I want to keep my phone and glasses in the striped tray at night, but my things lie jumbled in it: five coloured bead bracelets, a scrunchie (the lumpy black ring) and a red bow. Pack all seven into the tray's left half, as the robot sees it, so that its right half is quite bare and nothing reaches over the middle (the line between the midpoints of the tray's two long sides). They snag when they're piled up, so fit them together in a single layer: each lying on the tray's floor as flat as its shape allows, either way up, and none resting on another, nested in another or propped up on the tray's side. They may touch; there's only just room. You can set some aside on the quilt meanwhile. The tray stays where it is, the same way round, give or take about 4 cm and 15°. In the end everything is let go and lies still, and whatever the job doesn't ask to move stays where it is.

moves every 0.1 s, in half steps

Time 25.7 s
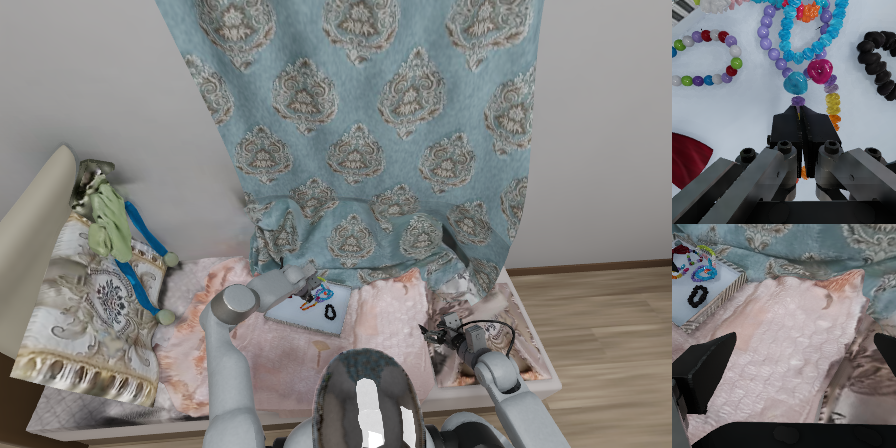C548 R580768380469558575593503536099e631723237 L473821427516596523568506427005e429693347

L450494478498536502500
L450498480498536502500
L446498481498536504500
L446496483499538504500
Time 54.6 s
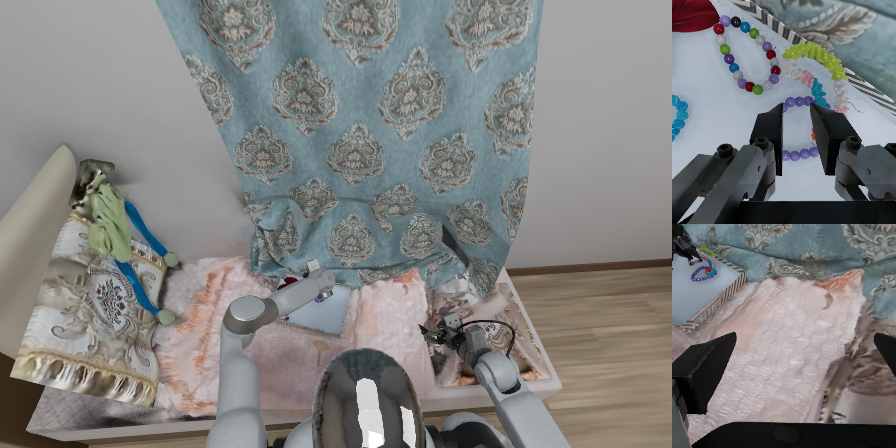C548 R580768380469558575593503536099e631723237 L480817441491589545593492535021e437709346

L533500512504494501500e527528497
L525504507
L515500508502496500500
L511498509
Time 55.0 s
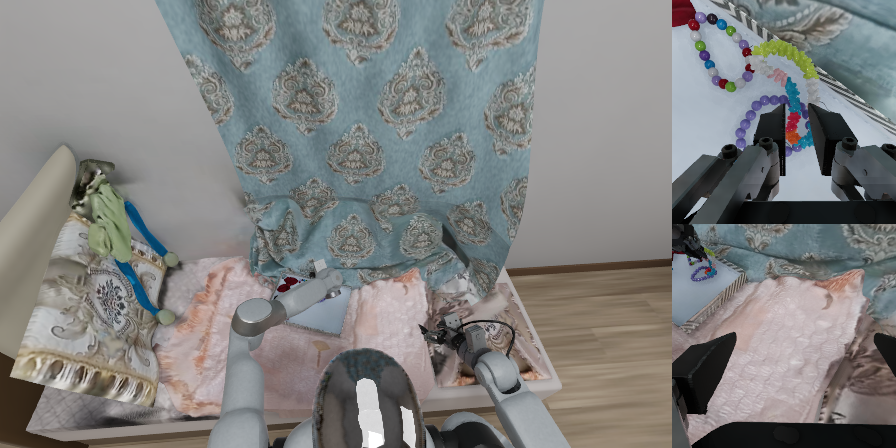C548 R580768380469558575593503536099e631723237 L485817443490588546592491537019e442712346

L513500508504498501500
L515502506
L516502504502498500500
L511500505e513518496
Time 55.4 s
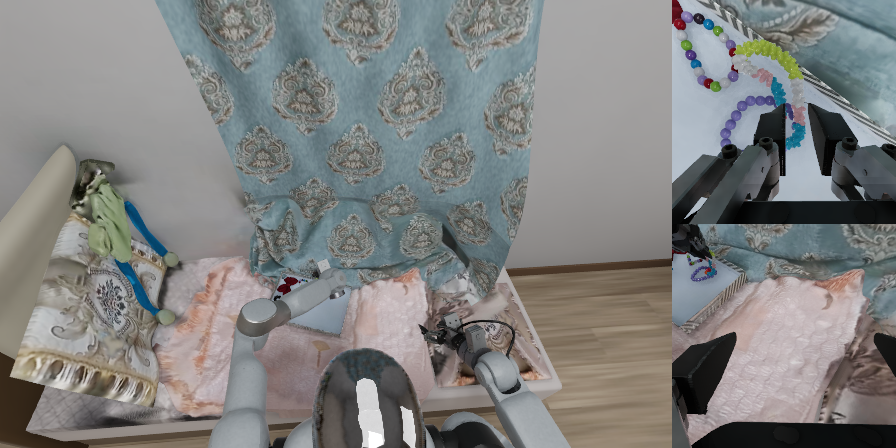C548 R580768380469558575593503536099e631723237 L488817444490588547592490538019e444713346

L504500502e505516495
L502504498
hold
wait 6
L497510506
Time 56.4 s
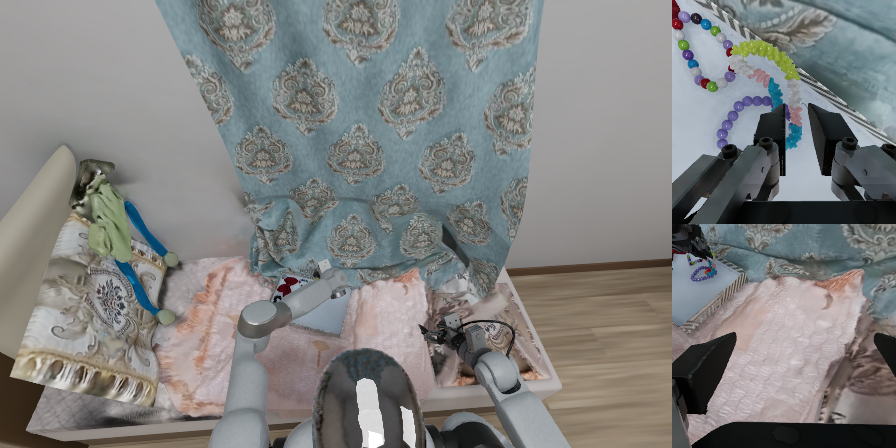C548 R580768380469558575593503536099e631723237 L489817444490587547592490538019e445715346

L497518510
L495520509
L495516509
L495514507
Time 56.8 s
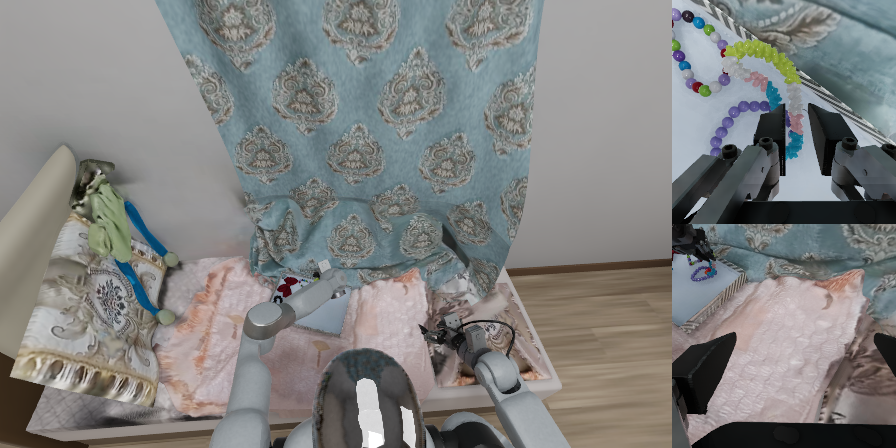C548 R580768380469558575593503536099e631723237 L489820446490588547592490538019e448717345

L495514507
L495514507e509518493
L495512507e509518493
L500508502500498498494
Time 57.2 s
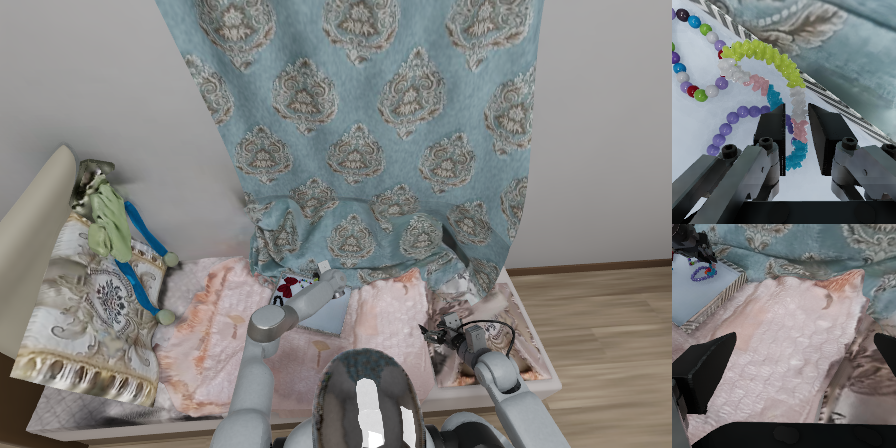C548 R580768380469558575593503536099e631723237 L488823447489587547592490538018e451720344

L500502502500500498494
L500500502500500498490
L500500502500500500492
L498500502500500500494
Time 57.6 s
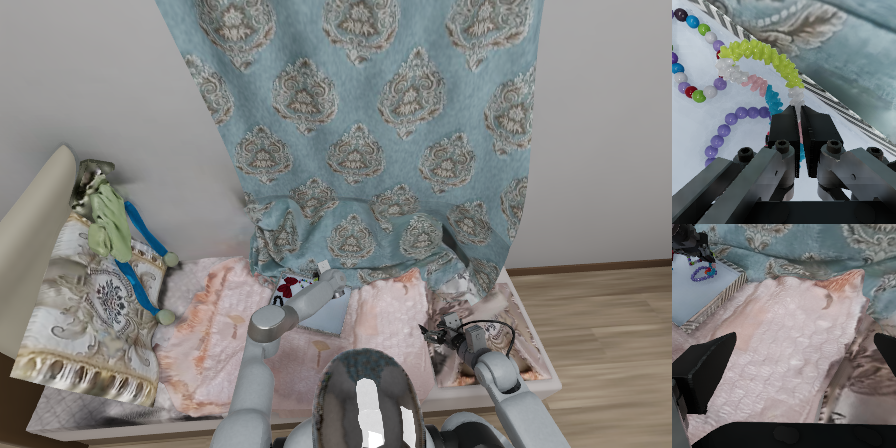C548 R580768380469558575593503536099e631723237 L488823447490587547592490539007e451720344

L500500500500500500495
L500500500500500500495
L500500500500500500495
L500480500500500500504
L500460498
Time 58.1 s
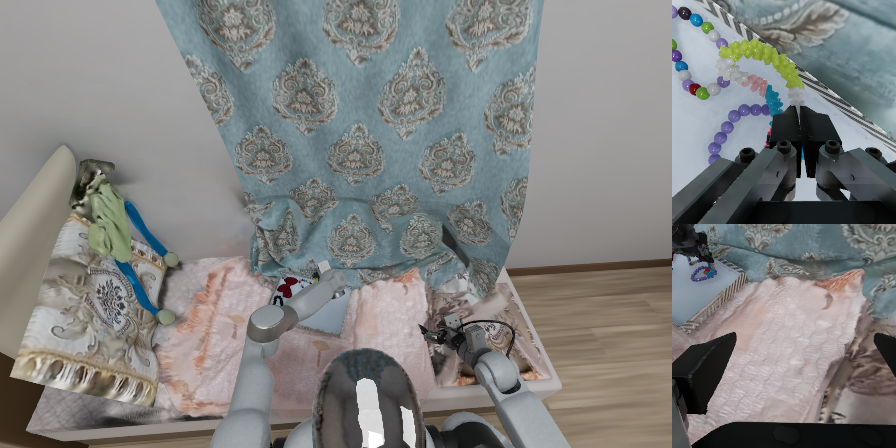C548 R580768380469558575593503536099e631723237 L488822447489588547592491539005e448719344

L483458492495508489500
L466466482490518481500
L443486473489520476500
L449498471487522474500e405496470
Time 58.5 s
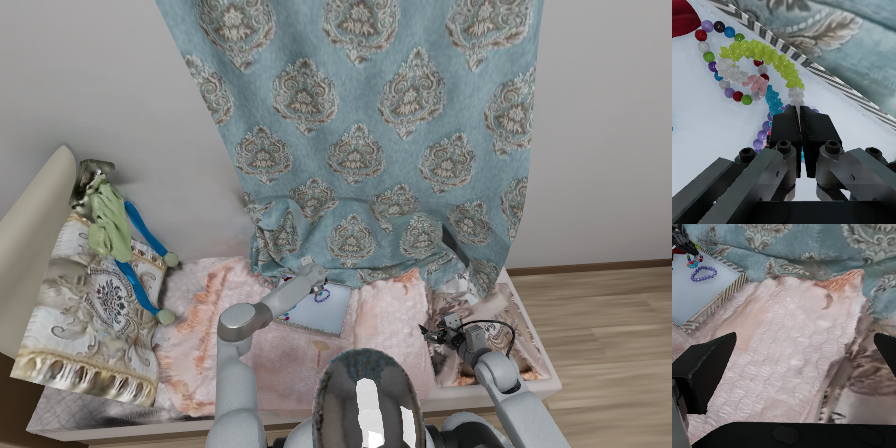C548 R580768380469558575593503536099e631723237 L480817444503591542594482531006e433714343

L457504470487520476500e431500473
L461504477490516481500
L464504481492514485500
L477502491495506491500
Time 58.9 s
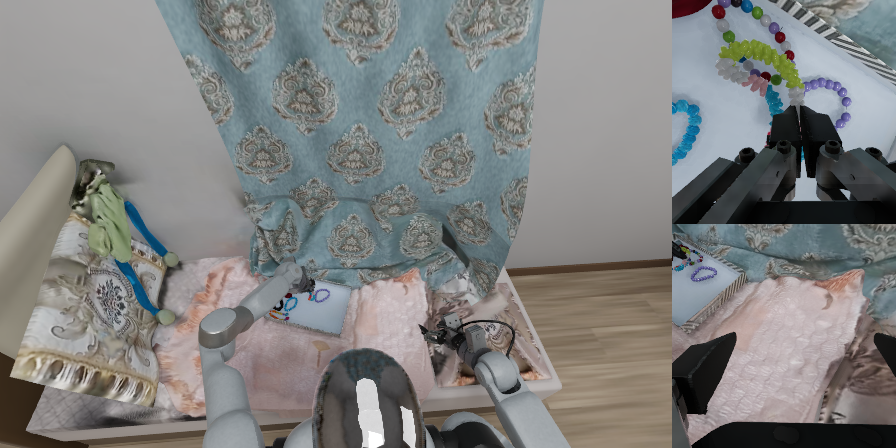C548 R580768380469558575593503536099e631723237 L473818438523592532593470519006e422714338

L476500495497504494500
L481500493497506492500
L474500495497506494500e491478505
L474500497497504496500e495474507
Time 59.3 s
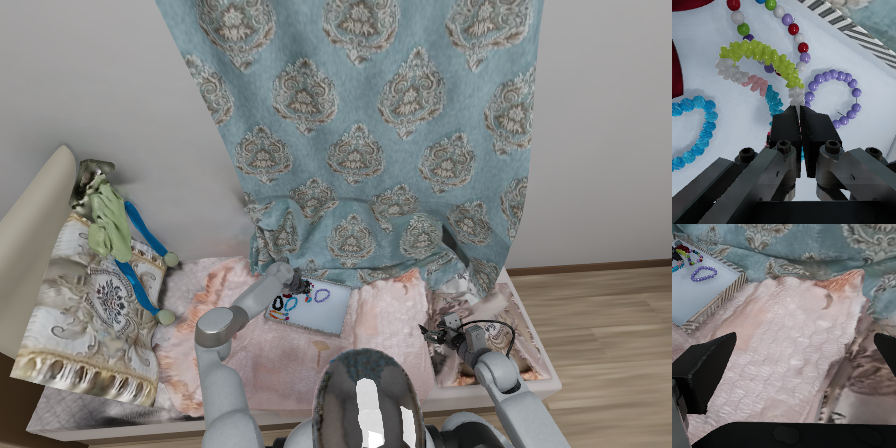C548 R580768380469558575593503536099e631723237 L470819436529591529592465517006e420713338

L478498497499504496500
L482498496499504496500
L481500493497504496500
L482500498497504496500
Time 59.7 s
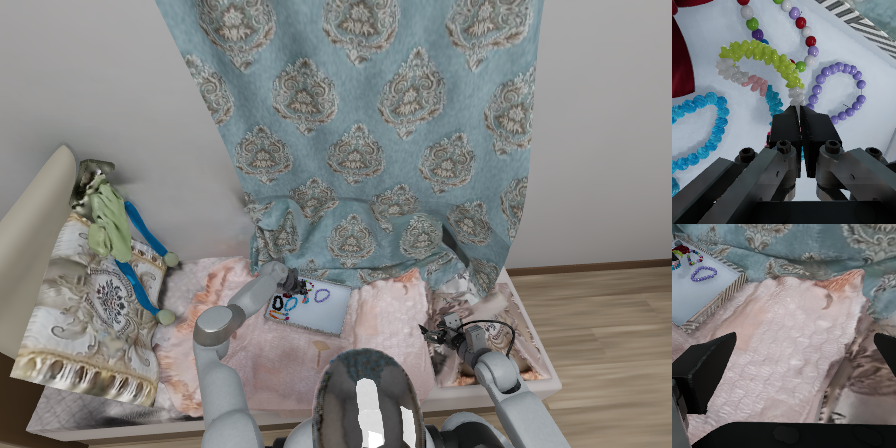C548 R580768380469558575593503536099e631723237 L467819435534591525591462514006e419711338

L486500502e503484508
L492498503e501484506
L499494504
L502496502
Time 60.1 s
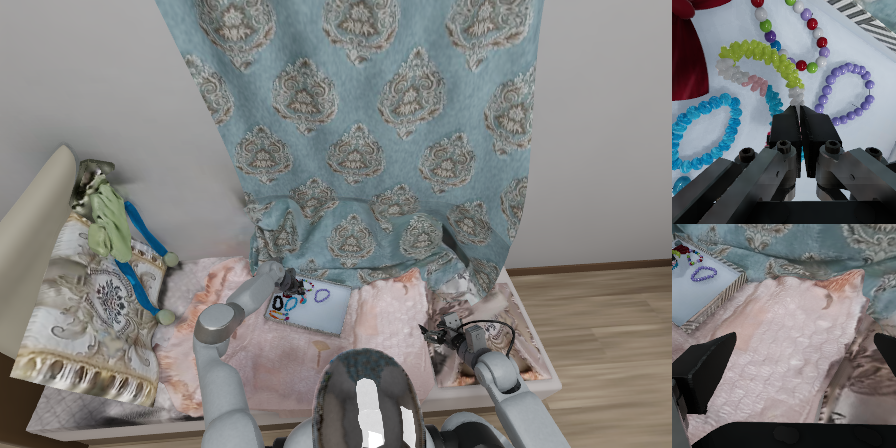C548 R580768380469558575593503536099e631723237 L465819435534591525591462514006e419709339

L502496502
L502496502
L502496502
L502496502
L502496502
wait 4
L500508500502498498500
L500516500
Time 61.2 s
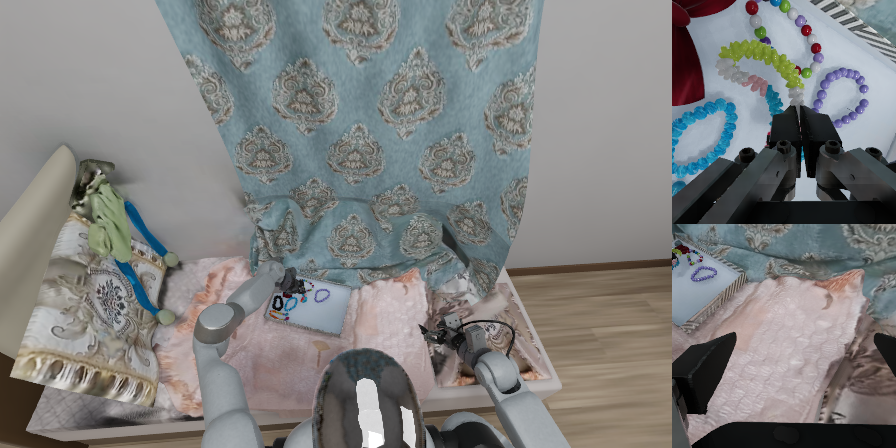C548 R580768380469558575593503536099e631723237 L466819436535590526591461514006e419709339

L499522496502500498500
L496520498
L498518498e509496507
L498518498e513494510
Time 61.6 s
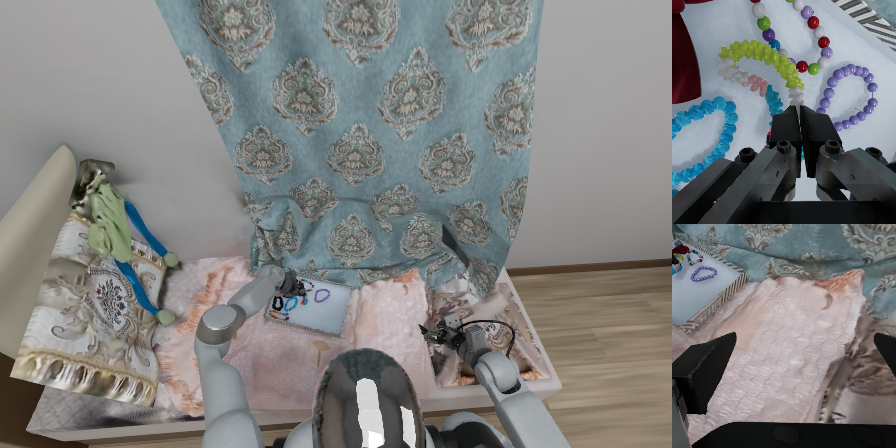C548 R580768380469558575593503536099e631723237 L466822435536589527590460514006e420710339

L496516499
L496508503502498500514
L496504501500498500509
L499504496498500500506
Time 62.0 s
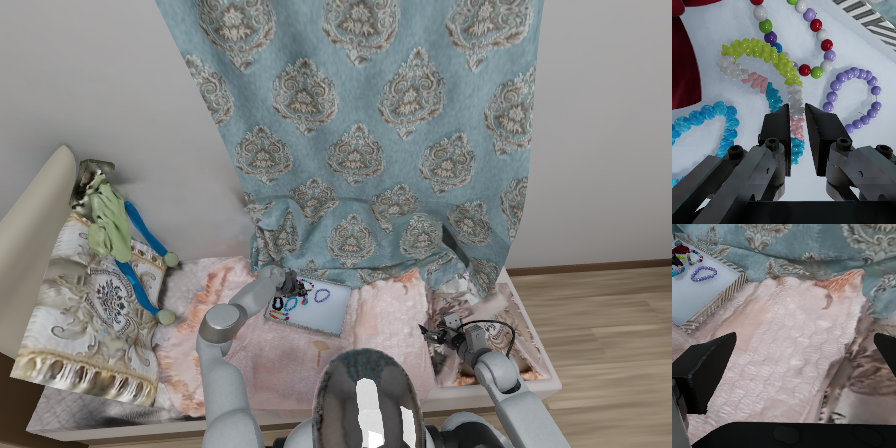C548 R580768380469558575593503536099e631723237 L466823436535589528591460513015e422710340

L497506496e503492504
L499506496e503492504
hold
hold
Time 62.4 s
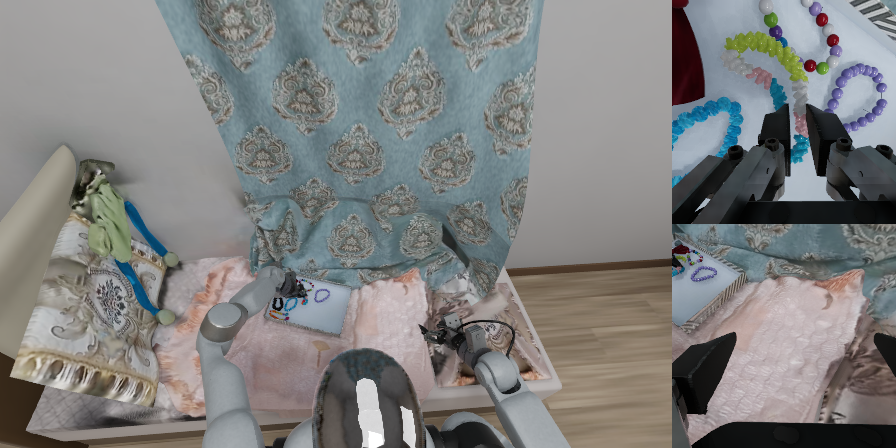C548 R580768380469558575593503536099e631723237 L465824435535590527591460514015e422709340

hold
hold
L497480494502506502500
L494458487503512504500
L507464489509522509500
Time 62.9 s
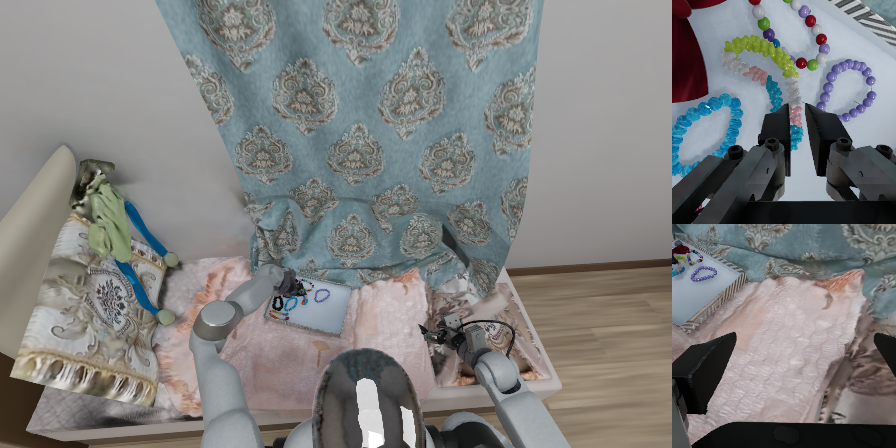C548 R580768380469558575593503536099e631723237 L464819434535590528592462507015e419705340

L523486493510530513500
L540500487508534513506
L535500492510534513506
L531498498510532513500e528472520
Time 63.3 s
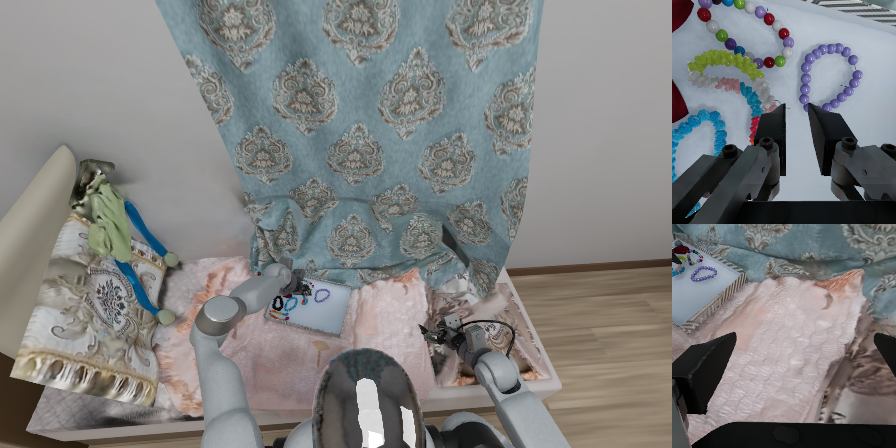C548 R580768380469558575593503536099e631723237 L471818433532591527594472483019e421701342

L531500496510532513500e530472520
L529500498510534513500
L527500495510532513500
L527500497510532513500
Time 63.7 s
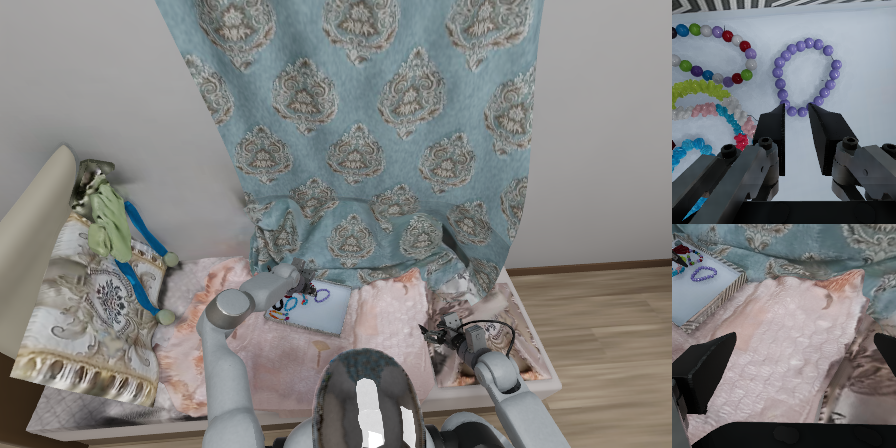C548 R580768380469558575593503536099e631723237 L477818433530592527590483459020e427697346

L531498496510534513500
L529500498510530513500
L523500497509524511500
L519500496507520509500
